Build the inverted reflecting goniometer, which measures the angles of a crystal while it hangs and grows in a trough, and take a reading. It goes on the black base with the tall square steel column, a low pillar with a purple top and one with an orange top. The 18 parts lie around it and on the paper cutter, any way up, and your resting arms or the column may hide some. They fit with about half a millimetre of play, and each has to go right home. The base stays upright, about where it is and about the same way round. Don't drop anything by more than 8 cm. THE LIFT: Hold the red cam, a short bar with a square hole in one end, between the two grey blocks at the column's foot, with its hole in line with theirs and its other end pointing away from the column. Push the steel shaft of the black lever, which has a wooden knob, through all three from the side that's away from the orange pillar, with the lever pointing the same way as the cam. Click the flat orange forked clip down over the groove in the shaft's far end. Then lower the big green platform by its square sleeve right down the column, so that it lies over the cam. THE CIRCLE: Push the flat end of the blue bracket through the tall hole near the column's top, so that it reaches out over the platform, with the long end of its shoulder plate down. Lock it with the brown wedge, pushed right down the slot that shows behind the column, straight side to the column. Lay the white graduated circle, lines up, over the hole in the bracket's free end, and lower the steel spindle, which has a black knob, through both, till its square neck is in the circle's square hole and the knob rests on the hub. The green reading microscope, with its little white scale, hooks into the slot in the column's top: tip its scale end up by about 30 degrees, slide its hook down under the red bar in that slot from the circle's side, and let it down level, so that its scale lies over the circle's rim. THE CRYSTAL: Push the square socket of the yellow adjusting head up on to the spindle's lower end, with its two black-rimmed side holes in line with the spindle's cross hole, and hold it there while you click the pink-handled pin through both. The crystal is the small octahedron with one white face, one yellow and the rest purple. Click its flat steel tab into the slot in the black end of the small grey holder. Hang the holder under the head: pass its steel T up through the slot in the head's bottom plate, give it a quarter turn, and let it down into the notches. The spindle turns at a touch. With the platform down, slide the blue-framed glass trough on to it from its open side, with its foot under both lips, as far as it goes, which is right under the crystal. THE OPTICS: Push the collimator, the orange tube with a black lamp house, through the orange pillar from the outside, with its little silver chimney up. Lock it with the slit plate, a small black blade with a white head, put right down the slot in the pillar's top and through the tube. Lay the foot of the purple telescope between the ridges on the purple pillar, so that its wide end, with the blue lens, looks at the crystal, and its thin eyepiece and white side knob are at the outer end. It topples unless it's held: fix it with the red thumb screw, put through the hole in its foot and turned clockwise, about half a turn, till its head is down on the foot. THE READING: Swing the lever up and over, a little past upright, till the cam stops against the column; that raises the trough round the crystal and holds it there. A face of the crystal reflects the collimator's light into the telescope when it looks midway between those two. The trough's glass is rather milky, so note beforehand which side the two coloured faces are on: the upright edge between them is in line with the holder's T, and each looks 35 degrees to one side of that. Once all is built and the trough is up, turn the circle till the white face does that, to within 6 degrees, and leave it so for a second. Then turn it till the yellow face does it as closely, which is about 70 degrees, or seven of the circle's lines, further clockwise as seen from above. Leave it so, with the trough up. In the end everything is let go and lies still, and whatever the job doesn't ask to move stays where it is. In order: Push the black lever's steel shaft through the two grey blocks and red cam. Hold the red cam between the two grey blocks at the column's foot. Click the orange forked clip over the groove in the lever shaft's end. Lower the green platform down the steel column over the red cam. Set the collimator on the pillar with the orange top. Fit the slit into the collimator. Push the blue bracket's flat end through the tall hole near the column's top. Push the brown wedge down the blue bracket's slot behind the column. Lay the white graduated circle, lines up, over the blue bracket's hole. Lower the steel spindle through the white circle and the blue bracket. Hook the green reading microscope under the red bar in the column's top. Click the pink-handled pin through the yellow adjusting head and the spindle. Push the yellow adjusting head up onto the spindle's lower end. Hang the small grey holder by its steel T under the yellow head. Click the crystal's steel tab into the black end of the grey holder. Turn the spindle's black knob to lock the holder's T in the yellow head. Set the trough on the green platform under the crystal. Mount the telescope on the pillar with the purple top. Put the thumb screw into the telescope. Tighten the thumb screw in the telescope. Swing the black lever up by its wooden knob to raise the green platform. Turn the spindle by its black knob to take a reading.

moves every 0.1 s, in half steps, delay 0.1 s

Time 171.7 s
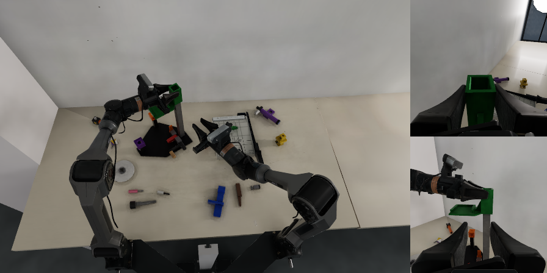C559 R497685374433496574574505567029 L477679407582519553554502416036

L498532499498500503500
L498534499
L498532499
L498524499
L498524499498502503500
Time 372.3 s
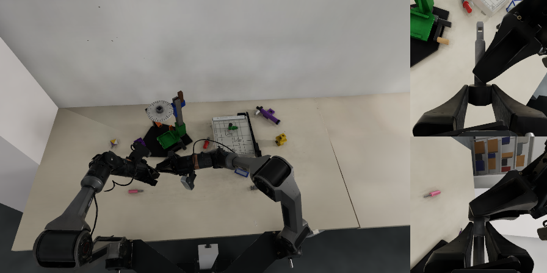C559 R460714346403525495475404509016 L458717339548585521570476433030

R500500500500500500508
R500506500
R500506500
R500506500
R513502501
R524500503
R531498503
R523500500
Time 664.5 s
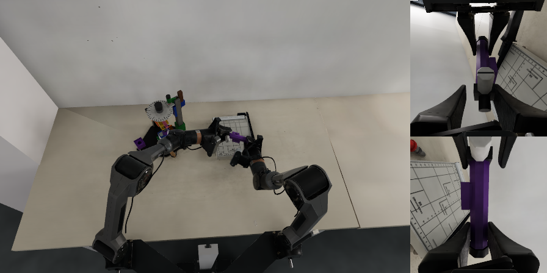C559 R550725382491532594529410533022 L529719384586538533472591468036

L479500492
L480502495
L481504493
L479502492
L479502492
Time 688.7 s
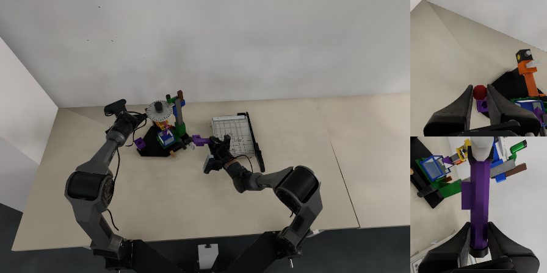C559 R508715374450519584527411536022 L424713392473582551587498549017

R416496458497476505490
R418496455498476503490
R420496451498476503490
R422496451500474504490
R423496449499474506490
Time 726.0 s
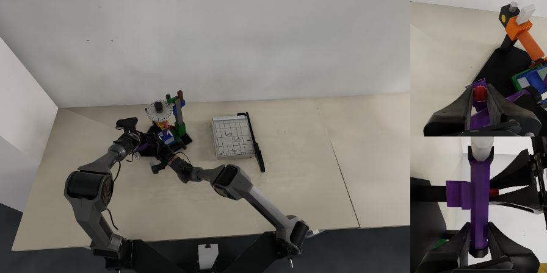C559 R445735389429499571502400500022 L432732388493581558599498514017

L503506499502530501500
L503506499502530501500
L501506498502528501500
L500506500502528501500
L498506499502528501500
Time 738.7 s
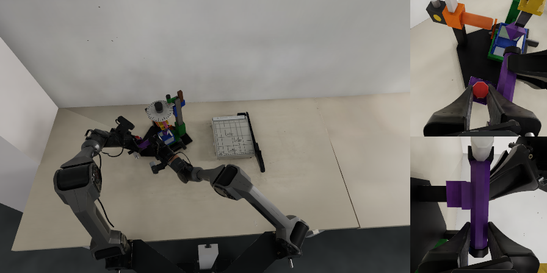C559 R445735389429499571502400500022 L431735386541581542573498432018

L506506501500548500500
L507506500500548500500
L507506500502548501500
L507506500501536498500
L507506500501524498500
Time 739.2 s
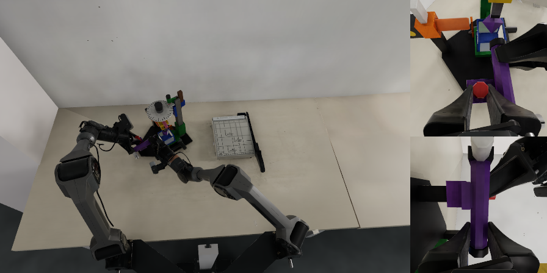C559 R445735389429499571502400500022 L431735386552581526547499412018

L507506500501512498500
L507506500499506497500
L506506501
L506506501
L506506501
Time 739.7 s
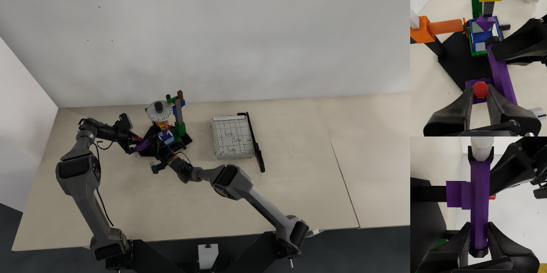C559 R445735389429499571502400500022 L431735386553581524542499409018

L506506501
L506506501
L506506501
L506504501
L506504501
L506504501
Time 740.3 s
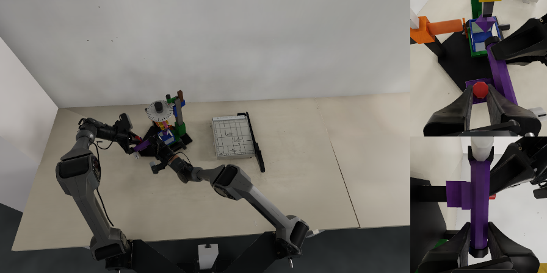C559 R445735389429499571502400500022 L431735386554581523542499409018

L504504500
L506504501
L504500500
L503496502
L503496502500500500514
L503496502500500500509
L502496501
L495490501
L493488500
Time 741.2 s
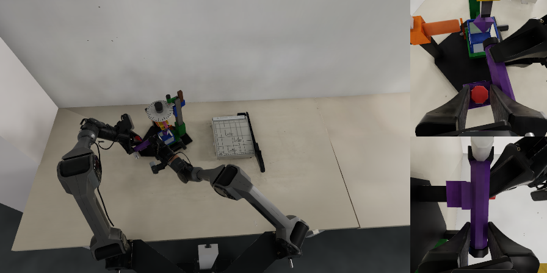C559 R445735389429499571502400500022 L433736386555581522541497409027

L493488500
L493488500
L493486503502482501500
L492482505503466499500
L492482505503454499500
L492482505503450499500
L492480505502448501500
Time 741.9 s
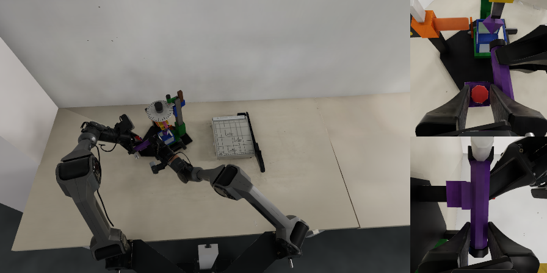C559 R445735389429499571502400500022 L432736386550581531555497417027

L493480503502448501500
L493482503503448499500
L493482503503448499500
L492482502503448499500
L492482502503448499500
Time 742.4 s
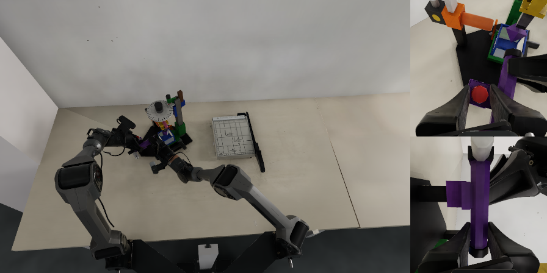C559 R445735389429499571502400500022 L433735387536581546581497441026

L492484502503448499500
L490486501504450500500
L490486501503456502500
L488486500503464502500
L490486501503470502500
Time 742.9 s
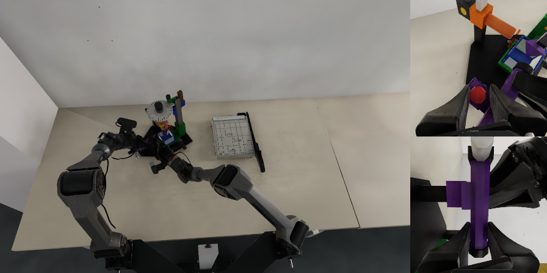C559 R445735389429499571502400500022 L433735388518582555596497473026

L491486499503472502500
L493486500504472500500
L493484500506472501500
L493484500506472501500
L493484500503474502500
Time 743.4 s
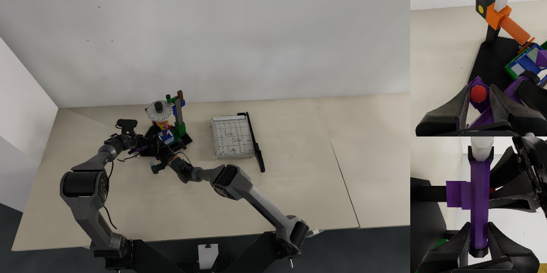C559 R445735389429499571502400500022 L432735388507582557600497494026

L496484500503474502500
L496484500504474500500
L496486500504472500500
L493486500503472502500
L493486500503472502500
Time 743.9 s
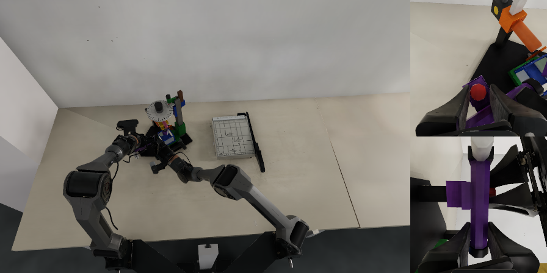C559 R445735389429499571502400500022 L432735387495582557599497513026

L493486503503474502500
L492486505503466502500
L492486505504458500500
L490486505504464500500
L490486505503472502500
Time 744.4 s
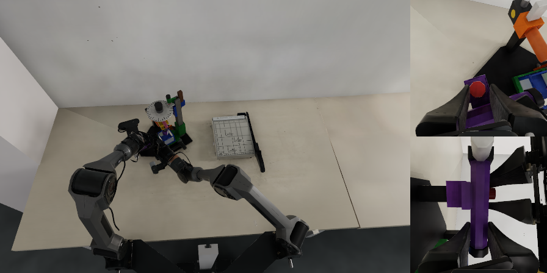C559 R445735389429499571502400500022 L432735387482582554593497536026

L490486505503486502500
L491486504503494502500
L491486506
L491486506
L491486506
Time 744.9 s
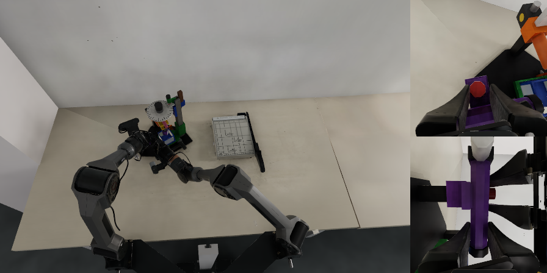C559 R445735389429499571502400500022 L432735387479582553591497541026

L491486506
L491486506
L491486506
L491486506
L492488505
L493488503
L495490501
L496492502
L496492502
L496492502
L496492502
L496492502
L497492501
L497494501
L500494500
L500496500
L500496500
L498496499
L498496499
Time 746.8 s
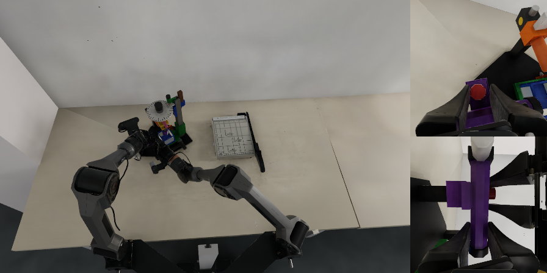C559 R445735389429499571502400500022 L432734388478581554591497541026

L500496500
L500496500
L500496500
L500496500
L498496499
L498498499
L499502497
L499502497500500500494
L499502497500500500494
L499504497500500500488
L499504497500500500488
L499504497500500500490
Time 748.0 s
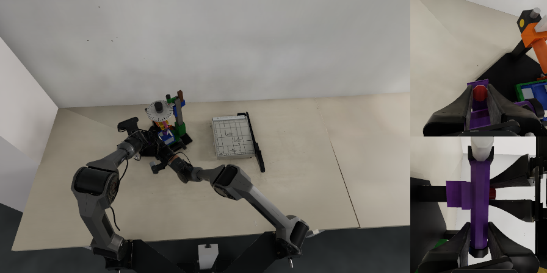C559 R445735389429499571502400500022 L431734388477581554591498542018

L500504496500500500494
L500504496499502502494
L501504498499518502494
L501506498499534502504
L503506499499540502500
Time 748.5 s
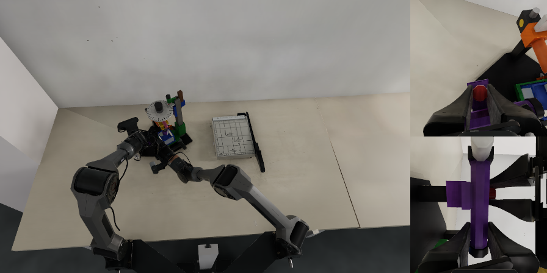C559 R445735389429499571502400500022 L431734388480581556594498535018

L503504499500536500500
L503504499500532500500
L504506498500530500500
L503506499500528500500
L503506499500528500500
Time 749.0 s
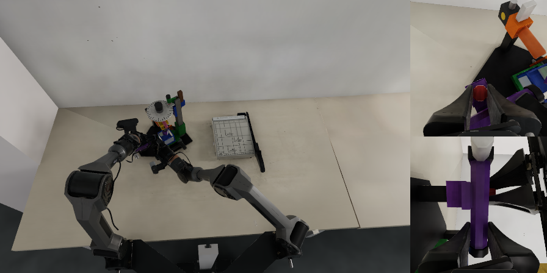C559 R445735389429499571502400500022 L432734388493581558599499513018

L503506499502528501500
L501506498503528499500
L501506498503524499500
L501506498502518501500
L501506498500510500500
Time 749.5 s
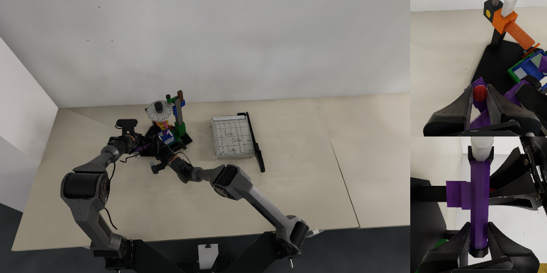C559 R445735389429499571502400500022 L432734388504581559600498496018

L501506498
L501506498
L501506498
L499506497
L499506497
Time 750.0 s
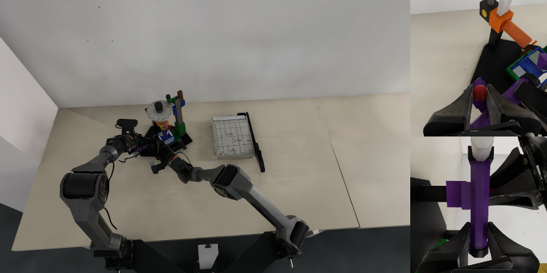C559 R445735389429499571502400500022 L432734388505581559600499493018

L501506498
L501506498
L501506498
L499506497
L499506497
L501506498
L501506498
L499508497501506498500
L499508497500516500500
L501508498500524500500
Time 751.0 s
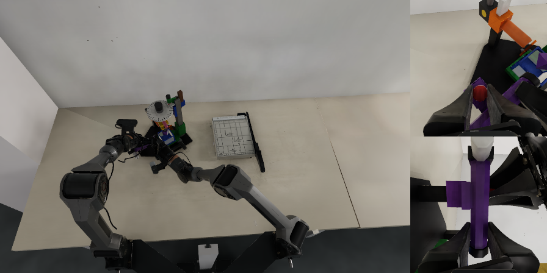C559 R445735389429499571502400500022 L432734388507581559599499489018

L501508498500526500500
L503508499500534500500
L504508498498540499500
L504506498497546501500
L504506498497548501500
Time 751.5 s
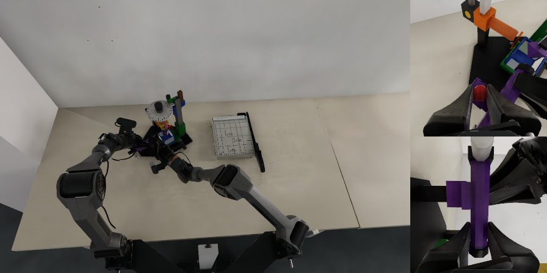C559 R445735389429499571502400500022 L432734387521581555594498466018

L504506498499538502500
L501506498502528501500
L501506498502516501500
L501506498499510502500
L501506498499508502500
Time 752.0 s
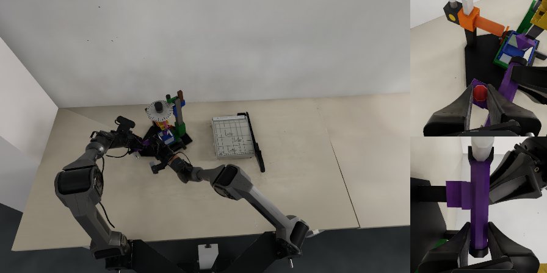C559 R445735389429499571502400500022 L432734387530580551588498452018

L501506498499506502500
L501506498
L501506498
L501506498
L501506498
L501506498
L500506500
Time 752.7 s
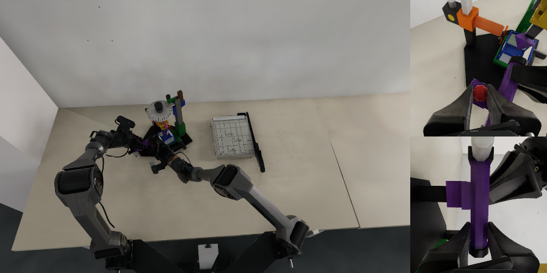C559 R445735389429499571502400500022 L432734387531580551587498451018

L501506498
L501506498
L500506500
L501504498501518503500
L501504498501534503500
L504504498501546503500
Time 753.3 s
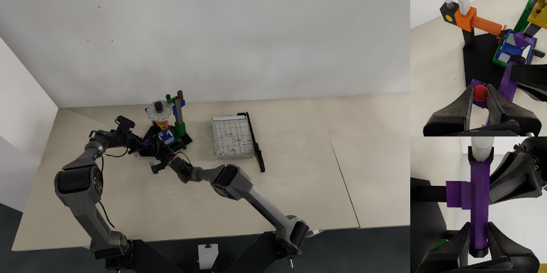C559 R445735389429499571502400500022 L432734387533580549585498447018

L504504498501550503500
L504504498501550503500
L504504498501552503500
L502504497501550503500
L502504497501550503500
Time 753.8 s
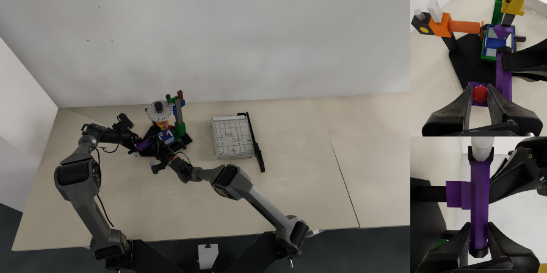C559 R445735389429499571502400500022 L432734387549580534558498419019

L502504497499538502500
L502504497499528502500
L501504498500514500500
L501504498500506500500
L501504498
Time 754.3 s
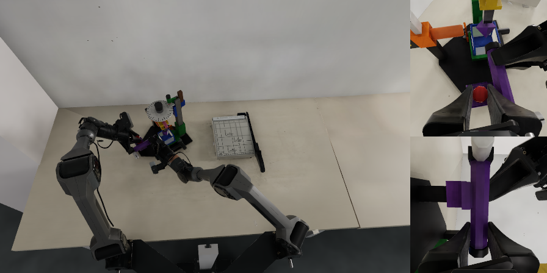C559 R445735389429499571502400500022 L432734387554580524542499409018

hold
L501504498
L501504498
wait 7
L500500500
L500500500500500500514
L500500500500500500512
L500500500498498499507
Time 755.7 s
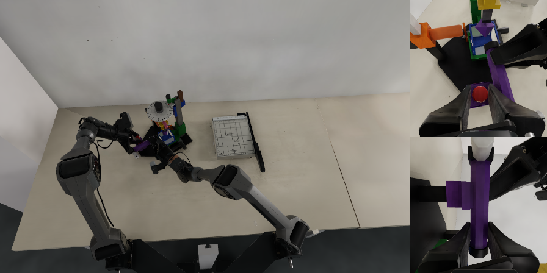C559 R445735389429499571502400500022 L432734386554581523540500408029

hold
L501496503
L501494503
L489476495
L476458490
L467442485
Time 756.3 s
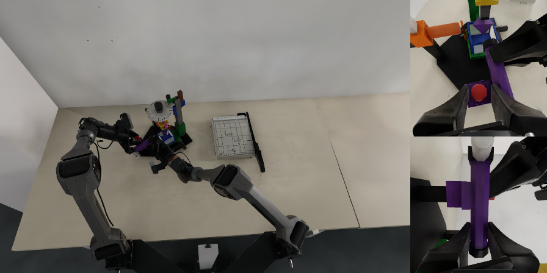C559 R445735389429499571502400500022 L431734385555581522539498408029

L464428485
L476442493
L489460498
L498474503
L501478503
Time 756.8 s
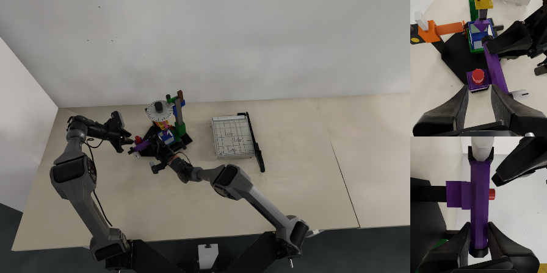C559 R445735389429499571502400500022 L426728383555581522539498408029

L500478504
L501478505
L502478504
L501478505
L501478505
L501478505
L501478505
L500478504
L501482503
L501488503
L502492501
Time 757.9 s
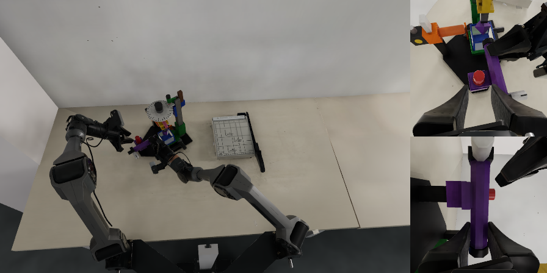C559 R445735389429499571502400500022 L426726383554581523541498409029

L502492501
L502492501
L502492501
L502492501
L502494501
L501496503
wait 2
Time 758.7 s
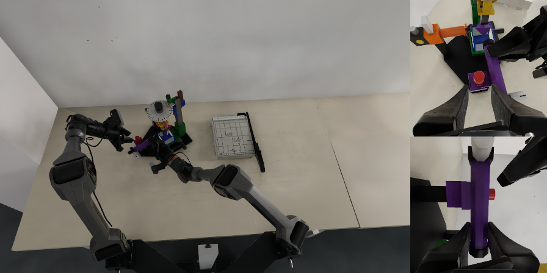C559 R445735389429499571502400500022 L426725383554581523542498409029

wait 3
R501500498
R501500498500500500516
R500500500500500500516
R502498501500500500512
R500488500
R500486500
R500486500
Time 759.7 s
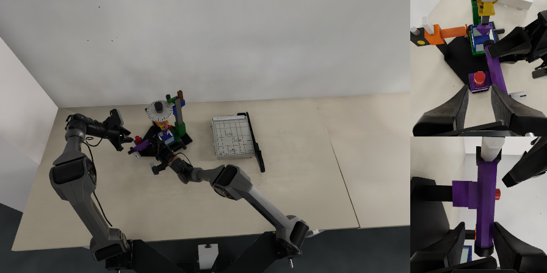C559 R445737389429501571500400501037 L426725384554581524542498409029

R500486500
R500486500
R500486500
R500488500
R500488500
R500488500
R500488500
R499488502
R499488502
R497490501
R497490501
R497488501
R499488502
R499488502
R499480502501500503508
R497470501501500503508
R515470483
R530466469
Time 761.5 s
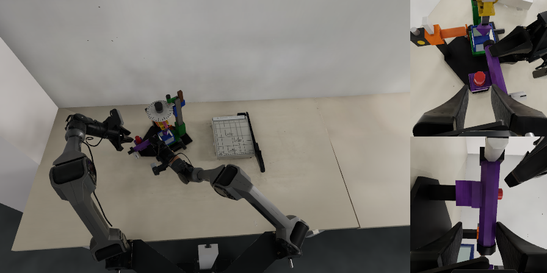C559 R446738388429503571498400503044 L426725384554581524542498409029

R534464467492502514500
R529458471483504525500
R518438483476506535495
R512434491472508539495
R508430498470508542495
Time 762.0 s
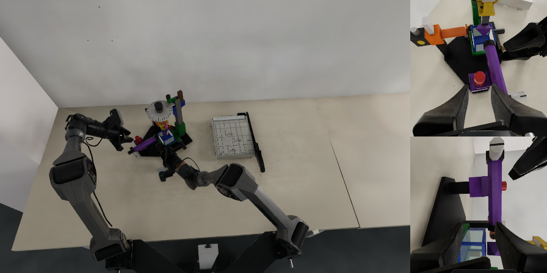C559 R455742381431512571502402519040 L426725384554581524542498409029

R504426500470510542500
R504424500471510543500
R504424500471510543500
R504426500471510543500
R504428500470512542500
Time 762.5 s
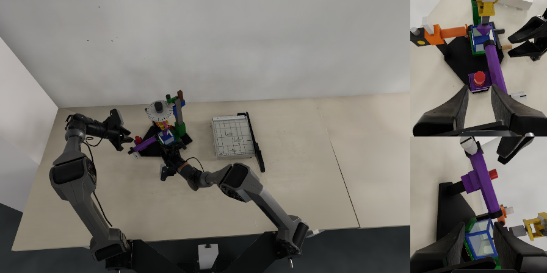C559 R459741379434520572522413544038 L426725384554581524542498409029

R505428499470512542500
R504428498471514543500
R504430498471514543500
R504432498471514543500
R505440499471514541500
